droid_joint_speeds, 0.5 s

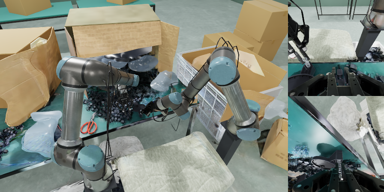R joints 139 -56 124 -205 -92 -3, 335 94 62, 51 53 -68, -76 64 -7, 10. L joints 51 -58 97 -91 -116 -29, 371 196 48, -70 0 -71, 0 100 0, 27. Camera -512 412 1005, 70 -27 -66, -36 -93 0

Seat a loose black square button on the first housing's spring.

[0.00, 0.02, 0.00, -0.02, 0.00, 0.00, 1.00, 0.00, 0.00, 0.00, 0.00, 0.00, 0.00, 0.69]
